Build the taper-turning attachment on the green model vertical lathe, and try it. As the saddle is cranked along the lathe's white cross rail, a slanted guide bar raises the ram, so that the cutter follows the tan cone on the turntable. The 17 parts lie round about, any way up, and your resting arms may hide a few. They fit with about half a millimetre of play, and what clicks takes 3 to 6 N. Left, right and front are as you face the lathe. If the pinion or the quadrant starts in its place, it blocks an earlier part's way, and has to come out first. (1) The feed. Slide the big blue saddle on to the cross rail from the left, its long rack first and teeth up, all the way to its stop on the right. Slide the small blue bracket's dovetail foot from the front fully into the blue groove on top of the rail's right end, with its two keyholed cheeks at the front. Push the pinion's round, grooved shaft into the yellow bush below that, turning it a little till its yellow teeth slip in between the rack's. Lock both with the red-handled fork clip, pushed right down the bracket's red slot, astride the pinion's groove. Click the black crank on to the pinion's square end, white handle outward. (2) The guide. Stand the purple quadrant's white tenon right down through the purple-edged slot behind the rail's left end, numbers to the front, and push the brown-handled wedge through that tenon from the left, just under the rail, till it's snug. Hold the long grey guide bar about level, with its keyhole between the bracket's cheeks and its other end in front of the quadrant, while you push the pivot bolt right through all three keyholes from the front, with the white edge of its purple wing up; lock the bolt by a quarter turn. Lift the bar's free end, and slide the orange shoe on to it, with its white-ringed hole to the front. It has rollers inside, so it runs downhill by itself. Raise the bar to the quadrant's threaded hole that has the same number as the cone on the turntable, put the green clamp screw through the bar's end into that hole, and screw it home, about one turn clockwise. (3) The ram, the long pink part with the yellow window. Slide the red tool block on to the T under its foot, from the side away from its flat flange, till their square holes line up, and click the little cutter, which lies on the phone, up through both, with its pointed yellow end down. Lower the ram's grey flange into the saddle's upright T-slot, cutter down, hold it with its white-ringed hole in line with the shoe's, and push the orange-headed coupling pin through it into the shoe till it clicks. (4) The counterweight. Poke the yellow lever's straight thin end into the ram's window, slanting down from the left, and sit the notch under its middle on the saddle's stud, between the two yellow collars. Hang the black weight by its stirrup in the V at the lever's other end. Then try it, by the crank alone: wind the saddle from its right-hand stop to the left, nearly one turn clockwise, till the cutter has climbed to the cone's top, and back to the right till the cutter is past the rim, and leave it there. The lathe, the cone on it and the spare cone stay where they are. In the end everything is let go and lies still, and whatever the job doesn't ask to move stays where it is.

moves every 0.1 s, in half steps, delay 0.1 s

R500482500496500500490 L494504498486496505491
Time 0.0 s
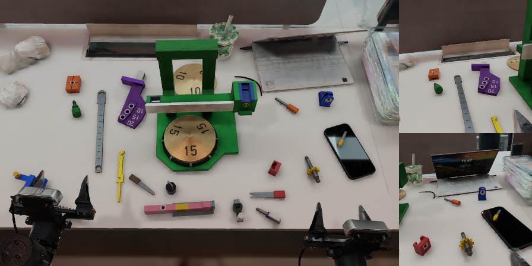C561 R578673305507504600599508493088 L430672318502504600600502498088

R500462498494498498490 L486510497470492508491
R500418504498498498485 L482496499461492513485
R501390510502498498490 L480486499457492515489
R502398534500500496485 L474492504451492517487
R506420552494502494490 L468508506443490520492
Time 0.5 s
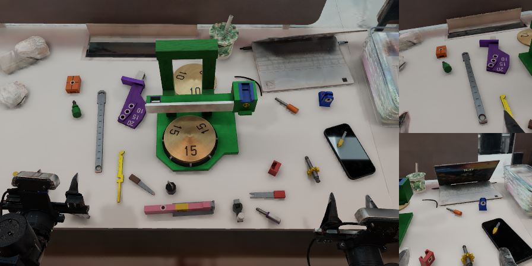C561 R578655308506507600600507494065 L425670318493534594599511503067

R509448572490502495485 L466524508437492520500
R512454581492502497489 L464528508437492518500
R514474591492502497486 L462532505437494516500
R515484597492500497491 L460534503437496514500
R519498603494500496500 L460536501435496512500
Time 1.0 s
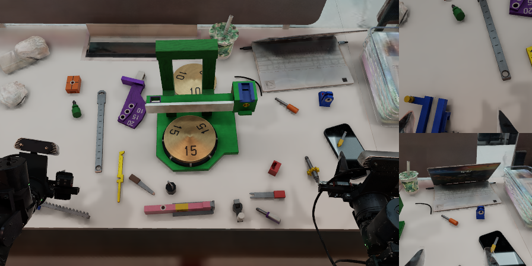C561 R581650329507520598600503492042 L416677321481575564597525500063

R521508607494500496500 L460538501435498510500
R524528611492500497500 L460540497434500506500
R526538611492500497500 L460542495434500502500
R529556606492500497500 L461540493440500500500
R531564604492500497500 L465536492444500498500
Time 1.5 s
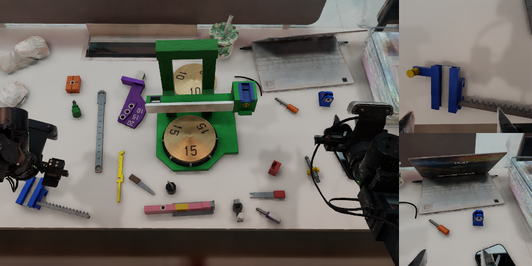C561 R586662355508531595600501492042 L406687323477596518596526488063

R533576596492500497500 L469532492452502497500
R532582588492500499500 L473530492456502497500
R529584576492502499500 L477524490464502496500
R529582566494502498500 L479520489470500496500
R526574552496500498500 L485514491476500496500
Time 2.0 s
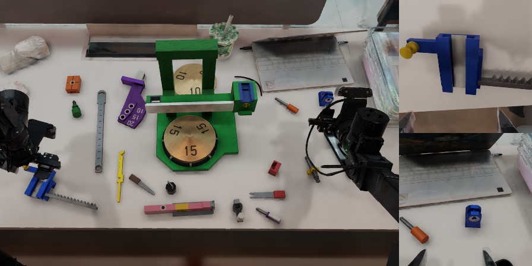C561 R593686375509542590600499491042 L399694323479597487597518482063

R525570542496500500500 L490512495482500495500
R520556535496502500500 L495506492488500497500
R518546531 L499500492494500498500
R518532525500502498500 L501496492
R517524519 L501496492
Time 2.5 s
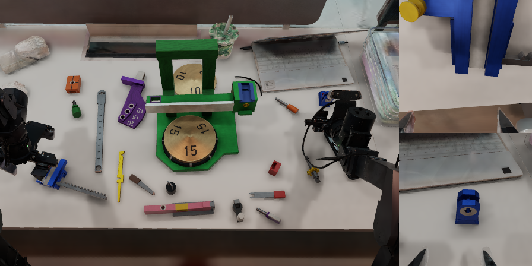C561 R597703383509547588600499490042 L398696323481596481597516481063

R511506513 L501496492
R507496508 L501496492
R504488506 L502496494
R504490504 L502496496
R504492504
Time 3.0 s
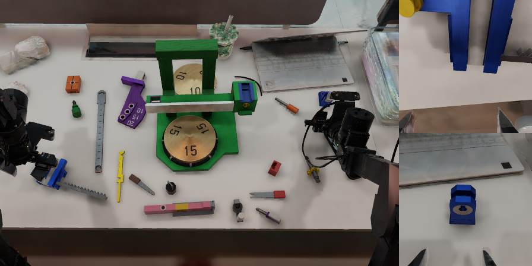C561 R598705384510547588599499490042 L398696323481596479597515481063

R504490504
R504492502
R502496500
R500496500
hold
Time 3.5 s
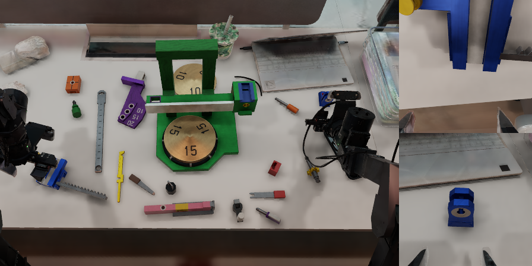C561 R598705384510546588599498490042 L398696322481596479597515481063

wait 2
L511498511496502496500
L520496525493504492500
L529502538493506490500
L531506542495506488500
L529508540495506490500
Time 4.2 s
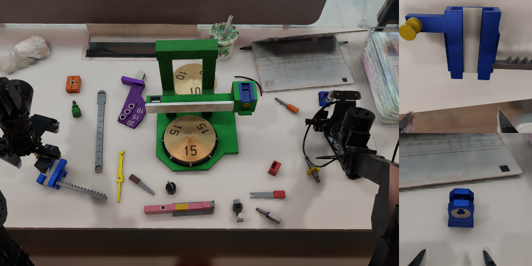C561 R598705384510546588599498490042 L401695330484596478597511477063

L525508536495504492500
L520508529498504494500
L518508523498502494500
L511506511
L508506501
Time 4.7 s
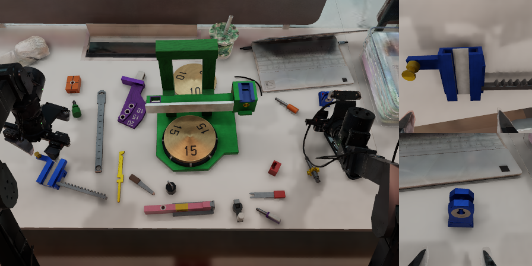C561 R598705384510546588599498490042 L405696337486597478596507473063

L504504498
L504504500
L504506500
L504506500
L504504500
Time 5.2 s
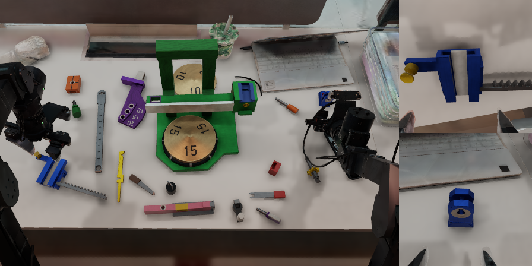C561 R598705384510546588599498490042 L405696337487596477596507473063

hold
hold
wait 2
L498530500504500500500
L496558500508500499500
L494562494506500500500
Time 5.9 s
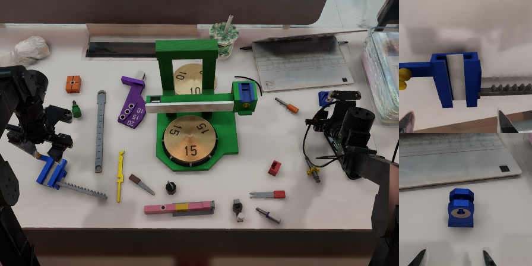C561 R598705384510546588599498490042 L406702335488596476596506474063

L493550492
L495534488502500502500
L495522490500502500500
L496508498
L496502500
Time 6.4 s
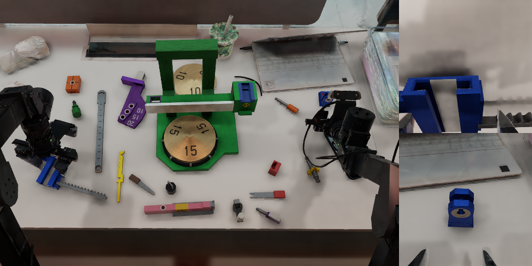C561 R598705384510546588599498490042 L405710332488596476597505474063

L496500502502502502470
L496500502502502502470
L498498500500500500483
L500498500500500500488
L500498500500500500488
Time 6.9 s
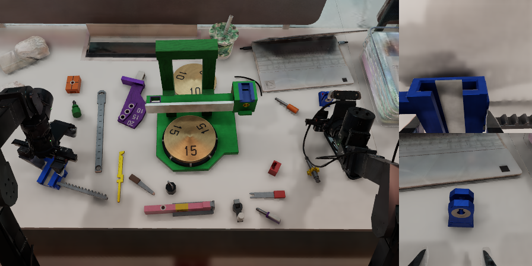C561 R598705384510546588599498490042 L405710333488596476596506474046

L500498500500500500488
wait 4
L496476506504498504490
L493454513508496505490
L507428520525496514490
L526416522542496521490
L546416527558498524490
L556424532568498523490
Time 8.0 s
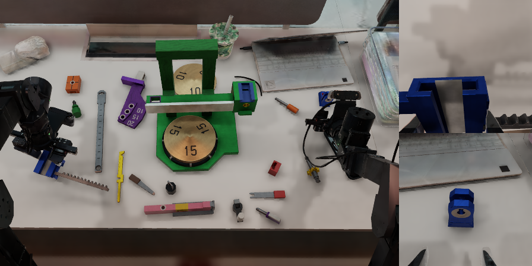C561 R598705384510546588599498490042 L410695336479598500595521478046

L559438546573496517490
L560446560579494513490
L567448568582492502490
L573444567584492496490
L577442565583492486490
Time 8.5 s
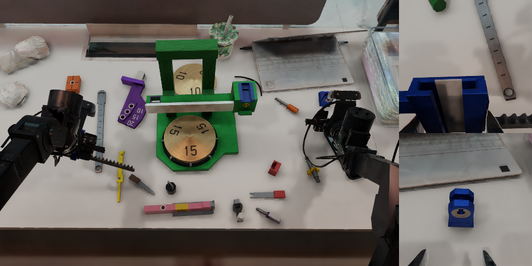C561 R598705384510546588599498490042 L428684345473581551593535493046

L576440559581492480490
L570446553574494475490
L566450550570496471490
L555460544562496472490
L549464543558494472490
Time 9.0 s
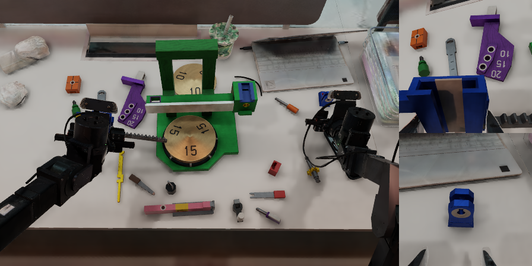C561 R598705384510546588599498490042 L445680353485552584598519506046

L539470537550494473490
L532474530546496475490
L524478522539496479490
L521482519531496482490
L522482525523494484490
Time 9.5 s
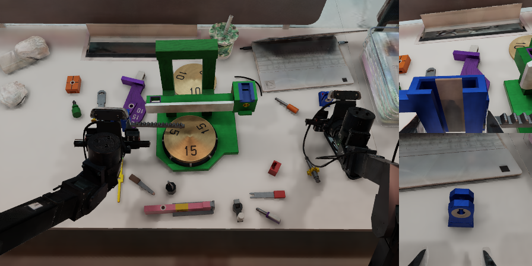C561 R598705384510546588599498490042 L453682357490533594600505509046

L526482530517494489490
L530476524515496491490
L533468516515498491490
L519468513513498491490
L507470512512496493490
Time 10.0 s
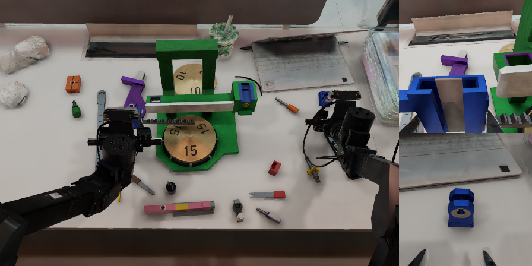C561 R598705384510546588599498490042 L460683359492531595600503507046

L501474510512494493490
L499476510512494493490
L499476510512496493490
L499474510512496493490
L499478508510496493490
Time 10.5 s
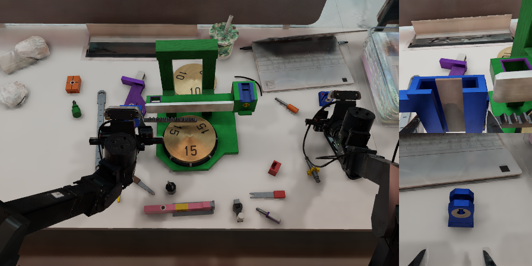C561 R598705384510546588599498490042 L460682360491529595600502509046

L498486504506498496490
L500494502
hold
hold
hold
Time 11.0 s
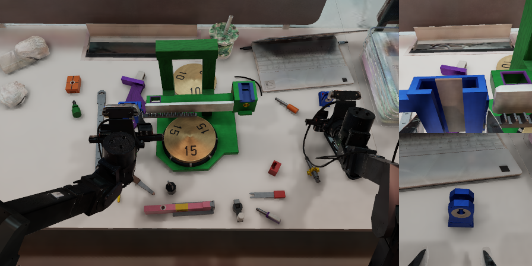C561 R598705384510546588599498490042 L460680361491526596600499510046

hold
L502500502
L504498504
L506498506502500498490
L506500504
L506500502
L506498502
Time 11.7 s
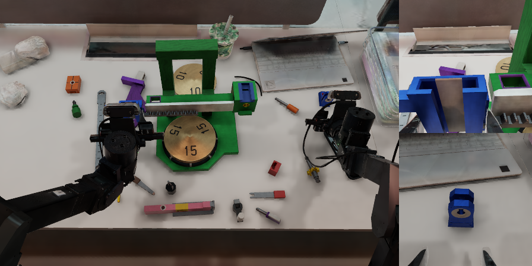C561 R598705384510546588599498490042 L460679362491526596599498510046

L506498502
L504500500
L504502500
L504502500
L506502500
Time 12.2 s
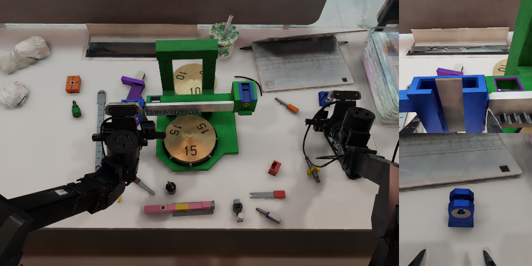C561 R598705384510546588599498490042 L462679362491525596600498510046

L506502500
L508502499
L510502499
L516502501498502500490
L518500501
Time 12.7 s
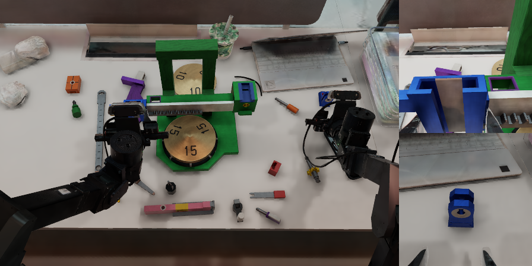C561 R598705384510546588599498490042 L463679362490525596599499510046

L518500501
L518500501
L516500501
L514500501
L514500501
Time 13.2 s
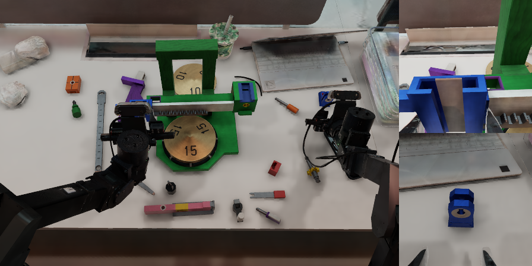C561 R598705384510546588599498490042 L467679362492526596600498509046

L514500499
L516498501
L514500501500502498507
L516500501
L516498501
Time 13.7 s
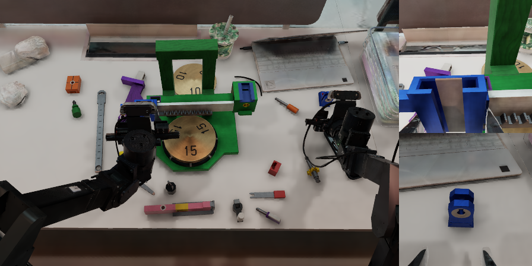C561 R598705384510546588599498490042 L470679362492526596600498509046

L516498501
L516498501
L516498501
L516498501
L518498501
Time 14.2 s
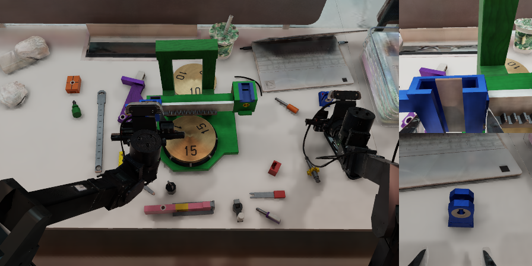C561 R598704384510546588599498490042 L473679362492526596600498509046

L518498501
L518498501
L518498501
L518498501
L518498501
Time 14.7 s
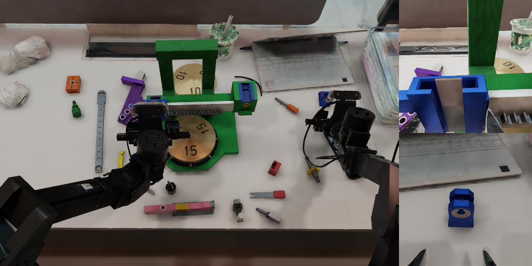C561 R598704384510546588599498490042 L476679362492526596600498509046

L518498501
L516498501
L518498501
L520498501
L518498501
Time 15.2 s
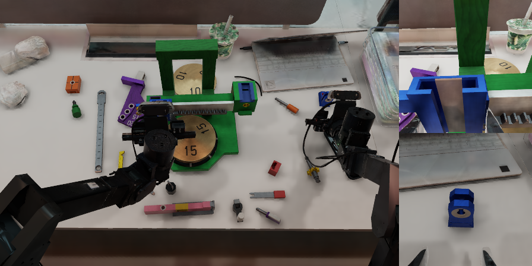C561 R598704384510546588599498490042 L480679363492526596600498509046

L516498501
L518498501
L518498501
L516498501
L518498501
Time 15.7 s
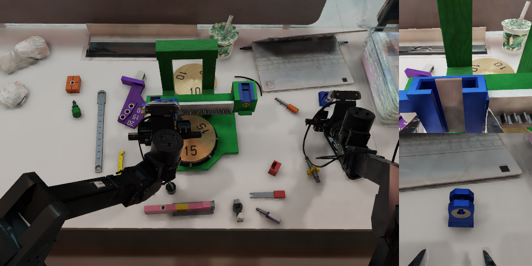C561 R598704384510546588599498490042 L483679363492526596600498509046

L518498501
L518498501
L518498501
L516498501
L516498501
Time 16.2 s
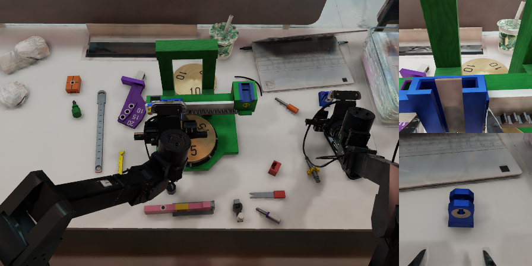C561 R598704384510546588599498490042 L486679363492526596600498509046

L518498501
L516498501
L516498501
L518498501
L518498501
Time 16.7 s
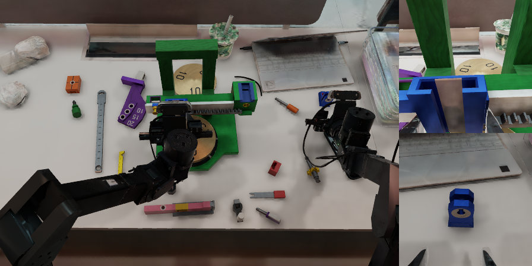C561 R598704384510546588599498490042 L489679363492526596600498509046

L516498501
L516498501
L516496501
L516496501
L518498501
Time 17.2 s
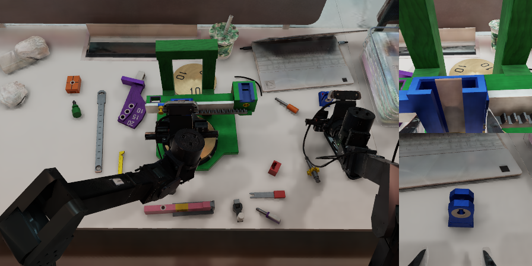C561 R598704384510546588599498490042 L492679363492526596600498509046

L516498501
L516496501
L518496501
L518498501
L516498501
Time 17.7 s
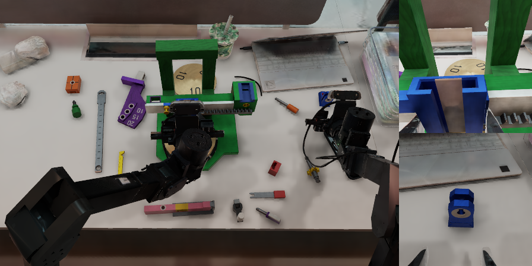C561 R598704384510546588599498490042 L496679363492526596600498509046

L516496501
L516496501
L516498501
L518498501
L516496501
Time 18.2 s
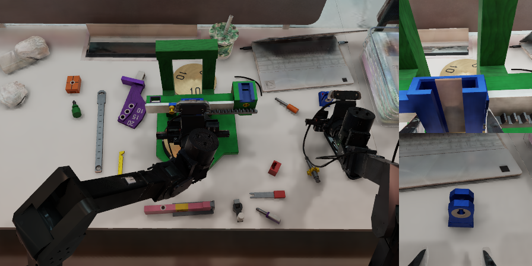C561 R598704384510546588599498490042 L499679364492526596600498509046

L516496501
L516496501
L516498501
L516496501
L518496501
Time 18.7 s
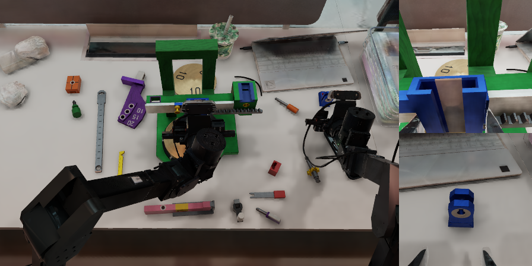C561 R598704384510546588599498490042 L502679364492526596600498509046

L516496501
L516496501
L516496501
L516496501
L516496501
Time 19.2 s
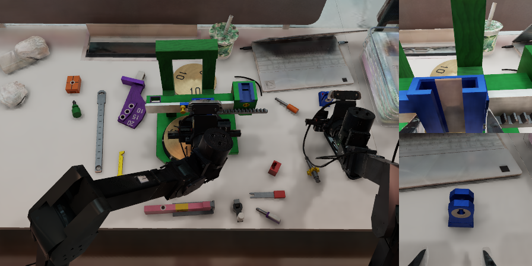C561 R598704384510546588599498490042 L506679364492526596600498509046

L518496501
L516496501
L516496501
L516496501
L514496501
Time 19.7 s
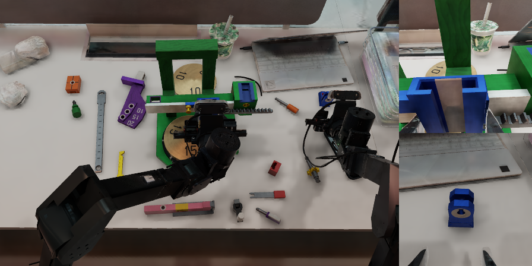C561 R598704384510546588599498490042 L509679364492526596600498509046

L514496501
L516496501
L516496501
L516496501
L516496501
